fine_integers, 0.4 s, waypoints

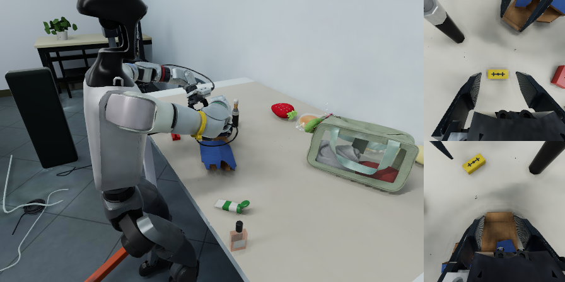R 340 102 16, 22 56 -80, 93 -36 0, 53. L 334 233 45, 16 -54 -82, -95 -31 1, 60. Camera -60 -638 483, 38 77 -50, 90 -45 0
33964,10248,1595,-22081,-15131,-7432,5271,33427,23347,4461,21845,-15804,6701,6041

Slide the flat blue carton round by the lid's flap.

30485,11310,1595,-18916,-18112,-6345,4636,33425,23369,4468,21863,-15798,6697,6008
